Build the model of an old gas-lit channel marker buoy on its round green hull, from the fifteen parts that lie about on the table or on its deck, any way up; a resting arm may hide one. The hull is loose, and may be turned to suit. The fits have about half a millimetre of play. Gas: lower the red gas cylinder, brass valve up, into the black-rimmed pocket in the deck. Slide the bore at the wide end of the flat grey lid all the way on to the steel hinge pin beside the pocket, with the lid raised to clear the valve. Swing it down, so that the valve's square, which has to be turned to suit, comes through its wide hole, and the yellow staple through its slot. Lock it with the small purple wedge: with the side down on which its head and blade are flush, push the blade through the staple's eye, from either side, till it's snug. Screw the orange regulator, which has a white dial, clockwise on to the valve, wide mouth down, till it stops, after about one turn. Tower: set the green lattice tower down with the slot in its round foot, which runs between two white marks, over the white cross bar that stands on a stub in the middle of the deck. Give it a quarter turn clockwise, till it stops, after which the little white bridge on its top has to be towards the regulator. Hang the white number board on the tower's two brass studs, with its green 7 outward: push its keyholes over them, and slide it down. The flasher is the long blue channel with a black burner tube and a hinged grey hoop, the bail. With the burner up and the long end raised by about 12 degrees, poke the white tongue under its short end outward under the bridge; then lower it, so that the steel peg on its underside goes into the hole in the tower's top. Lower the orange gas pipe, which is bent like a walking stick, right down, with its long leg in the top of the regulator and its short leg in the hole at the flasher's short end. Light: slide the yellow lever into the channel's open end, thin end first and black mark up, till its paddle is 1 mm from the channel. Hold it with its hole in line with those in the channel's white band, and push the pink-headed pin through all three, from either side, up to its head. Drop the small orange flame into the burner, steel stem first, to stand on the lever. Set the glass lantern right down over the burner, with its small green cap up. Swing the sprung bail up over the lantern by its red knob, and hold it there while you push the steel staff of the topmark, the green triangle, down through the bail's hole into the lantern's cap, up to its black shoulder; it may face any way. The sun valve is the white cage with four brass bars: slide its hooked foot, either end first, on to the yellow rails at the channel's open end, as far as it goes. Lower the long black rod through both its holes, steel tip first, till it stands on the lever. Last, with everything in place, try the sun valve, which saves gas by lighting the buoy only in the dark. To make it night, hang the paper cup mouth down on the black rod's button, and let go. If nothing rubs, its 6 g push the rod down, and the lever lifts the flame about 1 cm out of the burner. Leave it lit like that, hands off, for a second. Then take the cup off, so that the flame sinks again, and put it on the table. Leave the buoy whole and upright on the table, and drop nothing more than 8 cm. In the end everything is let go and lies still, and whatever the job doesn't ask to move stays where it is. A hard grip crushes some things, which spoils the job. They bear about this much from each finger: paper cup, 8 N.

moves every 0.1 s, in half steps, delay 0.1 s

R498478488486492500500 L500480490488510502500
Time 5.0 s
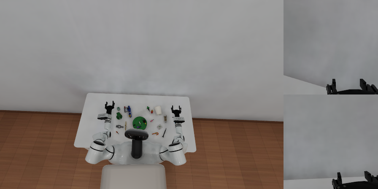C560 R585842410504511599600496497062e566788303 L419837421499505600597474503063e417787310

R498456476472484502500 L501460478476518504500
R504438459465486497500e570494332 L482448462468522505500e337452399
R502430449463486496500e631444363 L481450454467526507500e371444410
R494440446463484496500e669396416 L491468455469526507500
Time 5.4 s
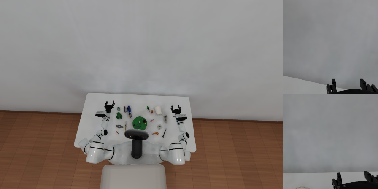C560 R582838408491527596600502508062e573788287 L421830418510520597597477495063e397782299

R496460448464482491500e673358480 L495490456469522507500
R510470460470482486500 L504498457468520503500
R502468473472482490500 L502492459469520499500
R488470477472480492500 L482478474475520508500
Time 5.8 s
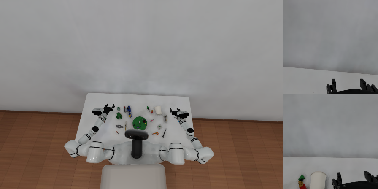C560 R576833397480552583598507520062e601763283 L423829408526543587596477483063e381767295

R485468482473478494500 L490484471473520510500
R483468482471480496500 L499486470473522508500
R477470483471480498500 L496478476477522508500
R474468486473478498500 L499486470475522508500
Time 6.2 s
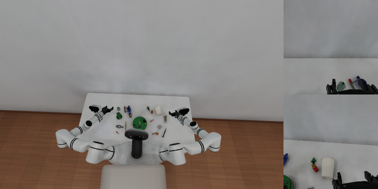C560 R572831390469570565594513530062e608737298 L423827401535560571594477473063e372744305

R473470484473480498500 L501488467473522508500
R471472482474480500500 L502484471475522508500
R469472482472478500500 L501484469475522506500
R469478480470480501500 L503488467473522506500
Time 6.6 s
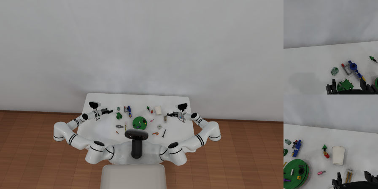C560 R566827383461582542589522539062e605723309 L424826393542575551590474464063e373730312

R467478483474480500500e479498538 L503490467473522506500
R478486491486486500500e494512515 L506490483486514502500
R487498482484490500500 L506492485488510502500
R486498476480490501500 L505498477482512503500
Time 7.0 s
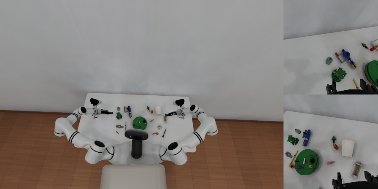C560 R561824379457587523585530544062e601721316 L424824387545583533585471457063e375725317

R480492485484488502500 L506494483484514504500
R486494490488492502500 L506496487490510502500
R493498495494496499500 L504496487492508501500
Re506514497 L504498485490508502500
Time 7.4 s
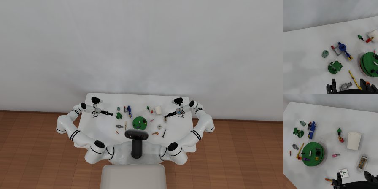C560 R558823376455589512582535546062e598722321 L425824383546586522583468454063e378724321

Re509516493 L504498485488508502500
R502508490 L504498485488508502500
R501504492 L506498485488510502500
L505500491492506501500
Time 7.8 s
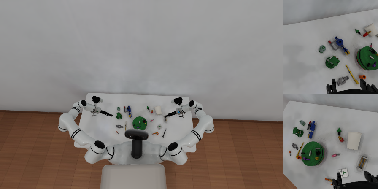C560 R558823376456589511582535546062e599724320 L425823380545588512580465452063e380724324

L504500497
hold
hold
hold
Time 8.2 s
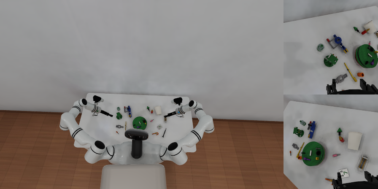C560 R558823376456589511581535546062e599724320 L425823379545589509580464451063e381724325

hold
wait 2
R495506505508488497467
R489512510517474493467
R484516513521468491480
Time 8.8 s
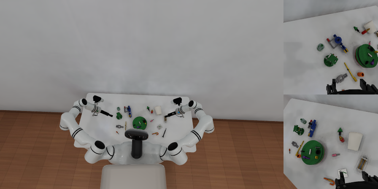C560 R557824377457589512579531553041e599724320 L425823379545589509580464451063e381724325

R483516511519468491500
R482514513519468491500
R482514515521468491500
R480514513521468491500
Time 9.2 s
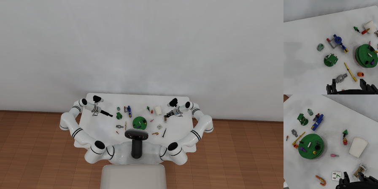C560 R555827379460590515565516574030e598725321 L425823379545589509580464451063e381724325

R482514513519468491500
R482514513519468491500
R480512515521468491500
R480512513519468489500
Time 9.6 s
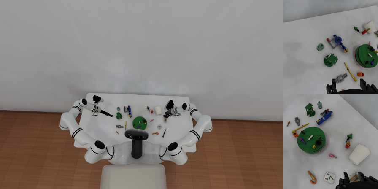C560 R552830382463591519546500589030e597727322 L425823379545589509580464451063e381724325

R481514511519468489500
R482514513519468489500
R481514511517468489500
R482514513518466487500
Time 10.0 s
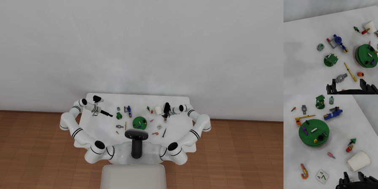C560 R549833384466591523523484596030e596728324 L425823379545589509580464451063e381724325

R481514511518468487500
R479514511516468487500
R480512513516466487500e493520507
R480512513516466487500e495522507
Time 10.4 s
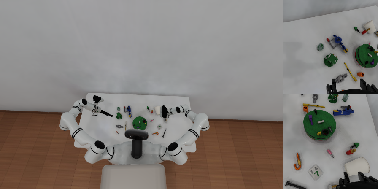C560 R546835387469591527497471596030e595730326 L425823379545589509580464451063e381724325

R483518507514468486500
R481518507516468485500
R478512513516466487500
R478512513514466486500
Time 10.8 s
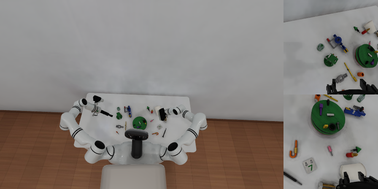C560 R543839389472591530470462588030e593733328 L425823379545589509580464451063e381724325

R482514515516468485500
R480512513516466485500e491526505
R479514511514468484500e493530505
R483520505512468484500
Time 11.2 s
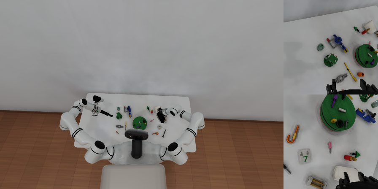C560 R540841392475590535446457573030e590736330 L425823379545589509580464451063e381724325

R481518505512466484500
R479514511514468484500
R480512513514468484500
R479514511513468482500e487528506
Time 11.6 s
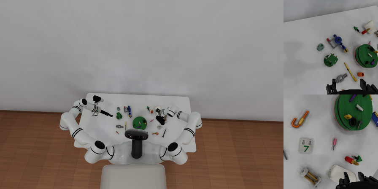C560 R538845394478590537425460553030e587739332 L425823379545589509580464451063e381724325

R480514513513468482500e486532504
R483520505509468482500
R485518508509468480500
R482514515511468480500
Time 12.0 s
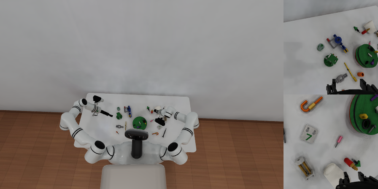C560 R535847396482590540410468530030e584743333 L425823379545589509580464451063e381724325

R480512513511468482500e483528505
R481514511511468480500e484532500
R487520506509472480500
R485518506507472483500
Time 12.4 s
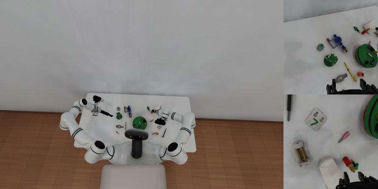C560 R532850399485588544402481505030e580747335 L425823379545589509580464451063e381724325

R483510509508476485500
R485508508508480487500e488522500
R487510506506480487500e491524495
R492516503504482487500
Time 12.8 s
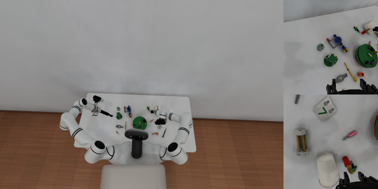C560 R529852401487587547401492487030e577750336 L425823379545589509580464451063e381724325

R491512505506480489500
R491506505505486493500
R494502503
Re499510496
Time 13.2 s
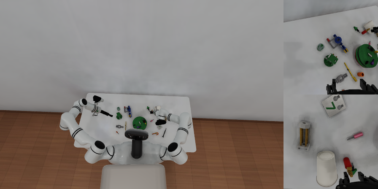C560 R528854402488587548403499476030e575752336 L425823379545589509580464451063e381724325

Re501510496
R501504496
R502502498
hold
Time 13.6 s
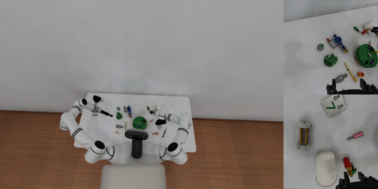C560 R528854402488587549403500476030e575753336 L425823379545589509580464451063e381724325

hold
R497512507500496500500
R498524512500492498500
R498522510
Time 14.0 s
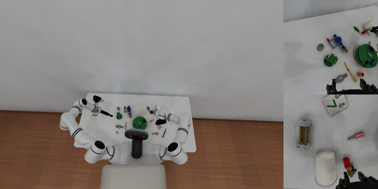C560 R528855402487587548404500473030e575754336 L425823379545589509580464451063e381724325

R494516511
R493516509e491522493
R495514507e493524491
R500518500
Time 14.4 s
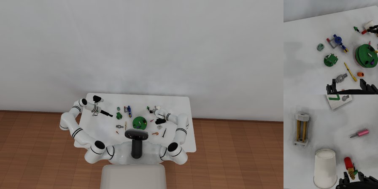C560 R527858405486586549404501472030e572756336 L425823379545589509580464451063e381724325

R502514502
R497510505
R497512507
R497508505
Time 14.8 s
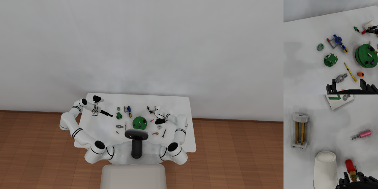C560 R527861406487587548404501472030e570759336 L425823379545589509580464451063e381724325

R498504500498500502475
R498500500498498502475
R500498502500500500487
R501498504502500500492e501508496
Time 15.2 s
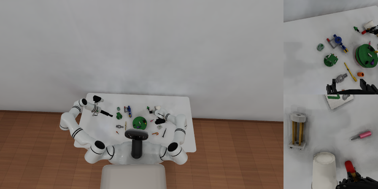C560 R526862406486587547404499472014e570759336 L425823379545589509580464451063e381724325

R500500502502500500492e501508496
R499504496498500500492
hold
hold
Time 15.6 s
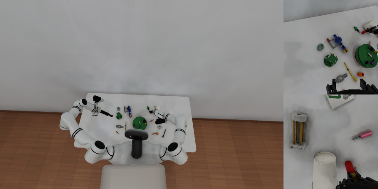C560 R526862406486587547404500472014e570759336 L425823379545589509580464451063e381724325

hold
hold
hold
hold
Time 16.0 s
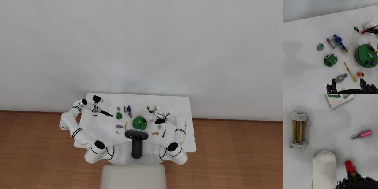C560 R526862406486587547404500472014e570759336 L425823379545589509580464451063e381724325

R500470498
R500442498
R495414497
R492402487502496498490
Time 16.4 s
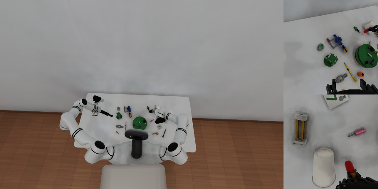C560 R526855405486587547404499472014e573755336 L425823379545589509580464451063e381724325

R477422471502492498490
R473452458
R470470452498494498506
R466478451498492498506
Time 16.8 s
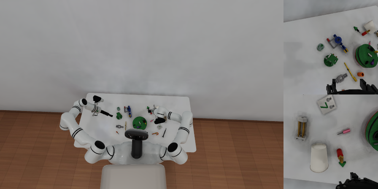C560 R521841398485587546405500470000e577747337 L425823379545589509580464451063e381724325

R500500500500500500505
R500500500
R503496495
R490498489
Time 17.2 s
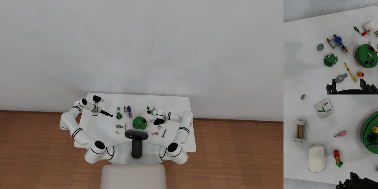C560 R519840395485587546405500469001e577746337 L425823379545589509580464451063e381724325

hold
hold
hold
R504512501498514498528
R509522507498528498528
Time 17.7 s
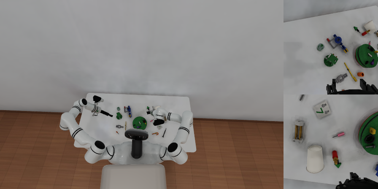C560 R519840395486588546404499471006e576747338 L425823379545589509580464451063e381724325

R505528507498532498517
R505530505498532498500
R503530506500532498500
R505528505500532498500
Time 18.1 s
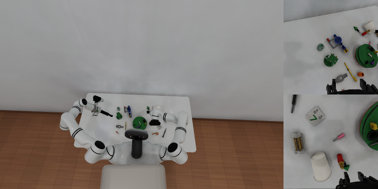C560 R521845397498588547400500496028e569753339 L425823379545589509580464451063e381724325

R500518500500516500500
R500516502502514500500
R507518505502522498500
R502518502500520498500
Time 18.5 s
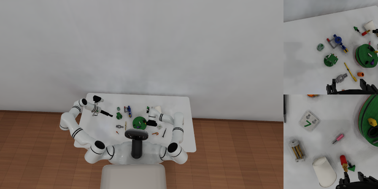C560 R523849398506588548401501513029e563757339 L425823379545589509580464451063e381724325

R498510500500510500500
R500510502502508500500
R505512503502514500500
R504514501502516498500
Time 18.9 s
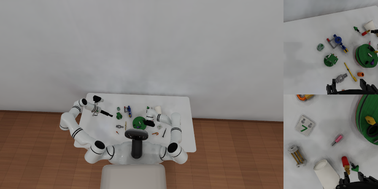C560 R523852398511587547403501523029e559759339 L425823379545589509580464451063e381724325

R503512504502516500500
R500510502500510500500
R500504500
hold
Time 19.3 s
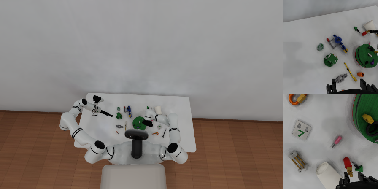C560 R524854399516587547405501531029e555761339 L425823379545589509580464451063e381724325

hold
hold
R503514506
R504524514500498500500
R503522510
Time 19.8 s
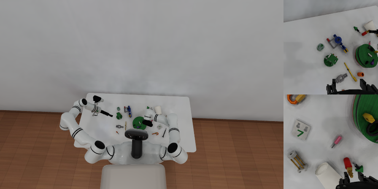C560 R524855400516587547405501531029e554762339 L425823379545589509580464451063e381724325

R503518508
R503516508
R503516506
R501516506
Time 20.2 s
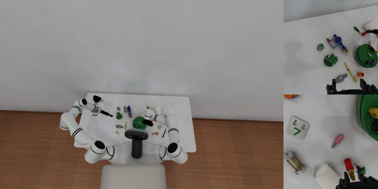C560 R525859402516587547405501531029e552763338 L425823379545589509580464451063e381724325

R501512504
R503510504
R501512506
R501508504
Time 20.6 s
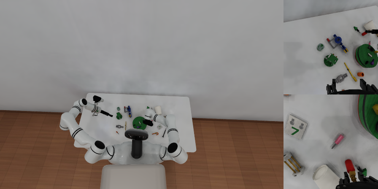C560 R525861403516587547405501531029e551764337 L425823379545589509580464451063e381724325

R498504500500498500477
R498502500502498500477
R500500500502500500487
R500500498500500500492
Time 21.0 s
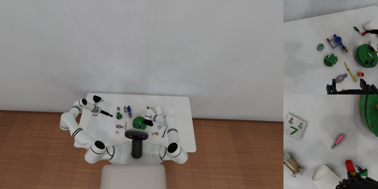C560 R525862404516586548405501531014e551765337 L425823379545589509580464451063e381724325

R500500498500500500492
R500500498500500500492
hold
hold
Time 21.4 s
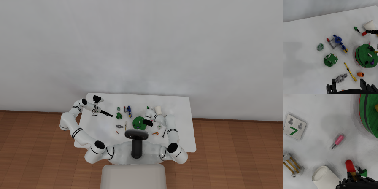C560 R525862403516587548405501530014e551764337 L425823379545589509580464451063e381724325

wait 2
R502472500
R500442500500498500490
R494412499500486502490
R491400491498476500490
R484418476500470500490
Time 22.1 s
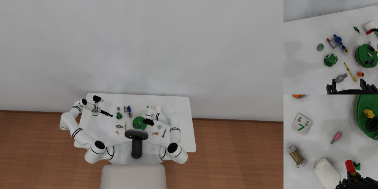C560 R523850401512588547403501524014e558759340 L425823379545589509580464451063e381724325

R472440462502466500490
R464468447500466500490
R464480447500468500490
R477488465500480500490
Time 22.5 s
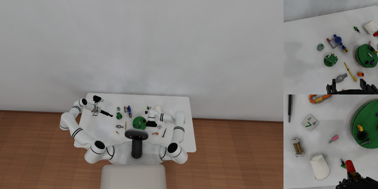C560 R517839392500588548400501500014e566752340 L425823379545589509580464451063e381724325

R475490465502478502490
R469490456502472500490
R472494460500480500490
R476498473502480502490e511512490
